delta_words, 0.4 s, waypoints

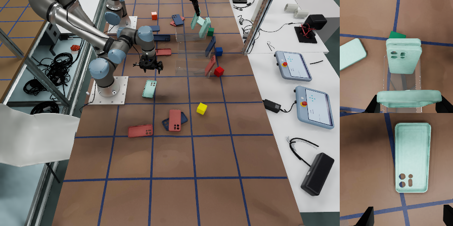R -129 888 820, 1 100 4, -99 0 15, 88. L 197 792 1334, 31 95 4, 12 0 -99, 74. Camera 1006, -1 87 50, 100 1 0

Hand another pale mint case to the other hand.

R left 26 down 20 near 36 tipnear 2 cw 1 L right 2 up 1 away 2 cw 1 tipright 1 close 23
